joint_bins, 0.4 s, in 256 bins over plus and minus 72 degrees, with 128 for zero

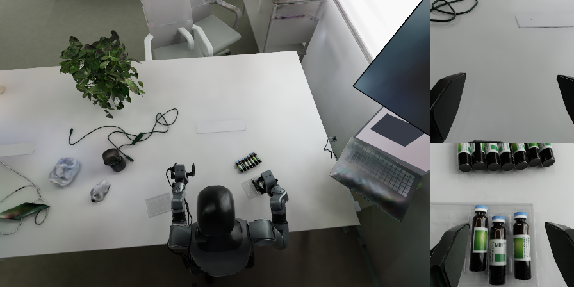R joints -8 -26 -17 -28 -3 61 49, 265 -228 51, 65 26 -71, 37 -93 0, 65. L joints -17 10 7 -21 -8 41 -5, 360 157 82, 94 -11 -33, -10 -99 3, 82. Camera -83 12 1144, 46 -1 -89, -5 -100 -1

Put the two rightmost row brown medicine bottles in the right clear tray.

76 118 144 206 126 97 131 159 128 128 128 128 128 128 128 255
